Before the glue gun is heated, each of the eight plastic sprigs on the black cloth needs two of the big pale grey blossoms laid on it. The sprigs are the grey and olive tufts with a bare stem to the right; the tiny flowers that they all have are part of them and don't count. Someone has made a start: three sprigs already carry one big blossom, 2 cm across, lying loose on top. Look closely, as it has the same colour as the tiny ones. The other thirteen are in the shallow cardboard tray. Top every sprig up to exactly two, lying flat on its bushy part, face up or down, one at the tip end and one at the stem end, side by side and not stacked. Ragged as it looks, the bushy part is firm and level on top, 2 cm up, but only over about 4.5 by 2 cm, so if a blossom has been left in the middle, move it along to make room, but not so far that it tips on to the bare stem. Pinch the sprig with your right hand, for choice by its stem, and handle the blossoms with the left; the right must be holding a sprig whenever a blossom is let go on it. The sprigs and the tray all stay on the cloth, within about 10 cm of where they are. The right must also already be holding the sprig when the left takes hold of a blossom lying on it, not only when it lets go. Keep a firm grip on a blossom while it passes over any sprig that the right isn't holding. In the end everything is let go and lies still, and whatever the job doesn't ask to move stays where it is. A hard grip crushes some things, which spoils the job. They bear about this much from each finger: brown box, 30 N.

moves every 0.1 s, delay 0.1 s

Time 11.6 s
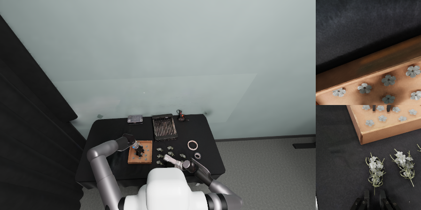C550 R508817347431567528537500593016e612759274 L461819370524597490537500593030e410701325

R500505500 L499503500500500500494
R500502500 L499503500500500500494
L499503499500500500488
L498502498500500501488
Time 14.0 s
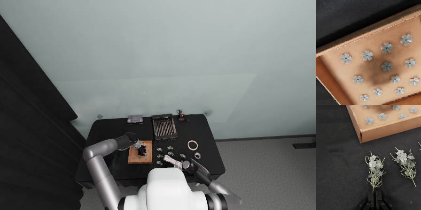C550 R508818347431567528538500592003e612760274 L468805366523597490537501593019e408692322

L502497503
L502497503
L501497502
L500498502
hold
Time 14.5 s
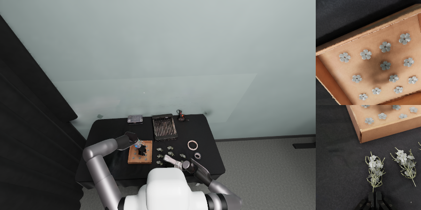C550 R508818347431567528538500592003e612760274 L468805366524597491537500593019e408692322

hold
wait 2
L510501494
L521501489
L531502484500502499500
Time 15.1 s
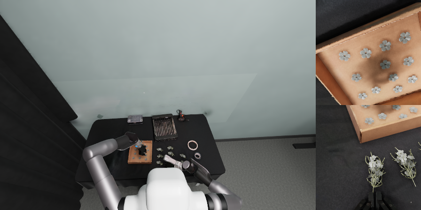C550 R508818347431567528538500592003e612760274 L472805365524597491536500593019e409692323

L534503482500503499500
L530504482
L531503482499503500500
L533503482
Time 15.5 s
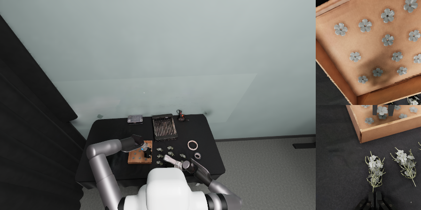C550 R508818347431567528538500592003e612760274 L484805359524597490538500592019e413692325

L533503482500503500500
L531505481e521499509
L532506481500502500500e523500510
L528507482500503501500
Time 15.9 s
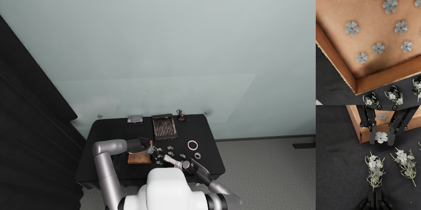C550 R508818347431567528538500592003e612760274 L497807353524596490540499592019e420693329

L524511485
L521516487
L513516491
L507513495
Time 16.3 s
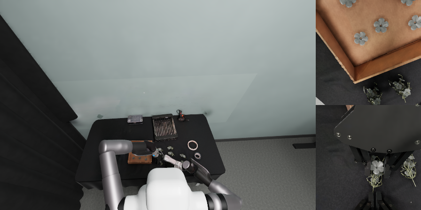C550 R508818347431567528538500592003e612760274 L505811349524596489542500591019e426695331

L502508499
L501504499
L500502499
L500502499
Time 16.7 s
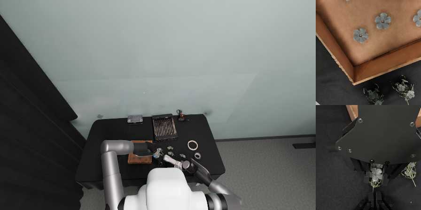C550 R508818347431567528538500592003e612760274 L505813348524596489542500591019e427697332

L500503499500500501514
L500503499500500501512
L500502500500500500509
L499501500
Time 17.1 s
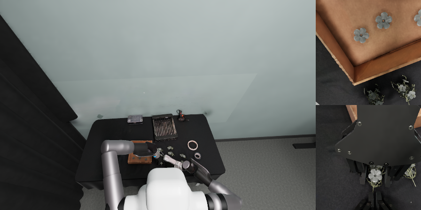C550 R508818347431567528538500592003e612760274 L505813348524597489542500591030e427697332

L499500500
L499499500
L494487503
L488476507
L477473515
L470475519
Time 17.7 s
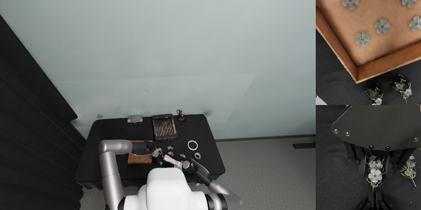C550 R508818347431567528538500592003e612760274 L501807350524596489542500591030e424693330

L479485514
L493494507
hold
hold
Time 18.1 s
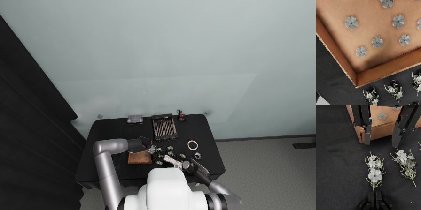C550 R508818347431567528538500592003e612760274 L495803353524597489542500591030e418690327

hold
L485498503500500500505
L471497506500500500505
L463497508
L465496507
L468497506
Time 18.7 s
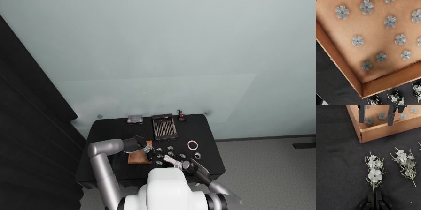C550 R508818347431567528538500592003e612760274 L483802356524597489542500591034e413688324

L471497506
L474498505
L476498506
L479499505
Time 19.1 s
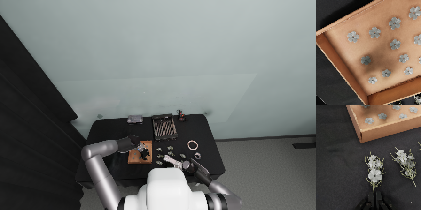C550 R508818347431567528538500592003e612760274 L472801357524596489542500591034e407687320

L481499505
L483501504
L484502504
L490502503e493506496
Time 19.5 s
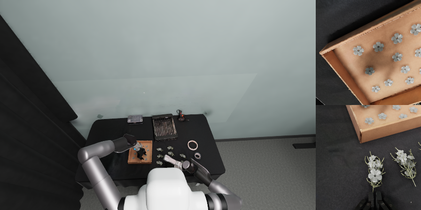C550 R508818347431567528538500592003e612760274 L466801358524596489542500591034e404688318

L492503502e493507497
L494504502
L494503501
L495504501
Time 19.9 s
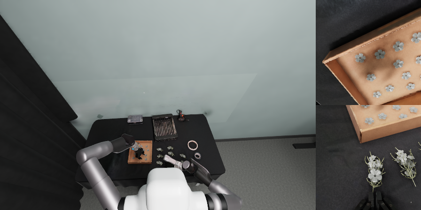C550 R508818347431567528538500592003e612760274 L463802359524597490542500591034e402689317

L494505500
L494505501
L494505501
L494506501
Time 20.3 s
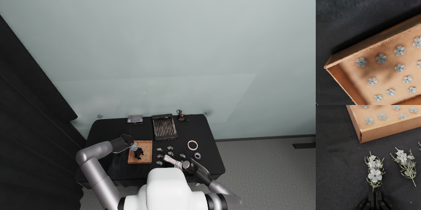C550 R508818347431567528538500592003e612760274 L461804359524597489542500591034e402690317

L496504501
L499502501
hold
hold
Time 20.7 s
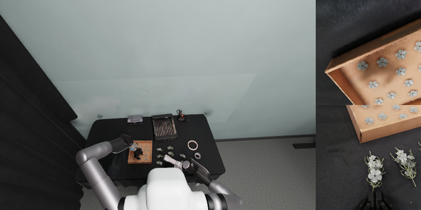C550 R508818347431567528538500592003e612760274 L460805359524597489542500591034e402691317

hold
L496512502
L492522504
L490530502
L492532502
L496525500
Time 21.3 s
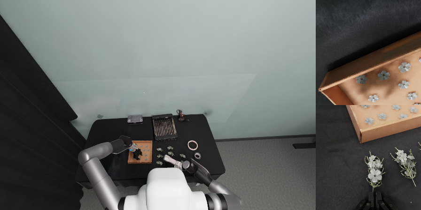C550 R508818347431567528538500592003e612760274 L457815361524597490541499591034e403695319

L499517499
L500509499
L500505499
L500503499500499500494
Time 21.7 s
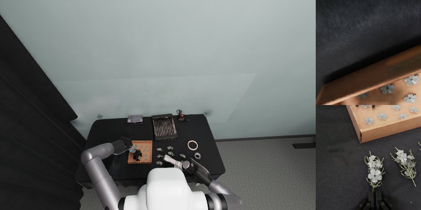C550 R508818347431567528538500592003e612760274 L457818361524596489541500591034e404699320

L500503499500499501494
L500503498500500501488
L499503497499500501488
L499503497499500500488
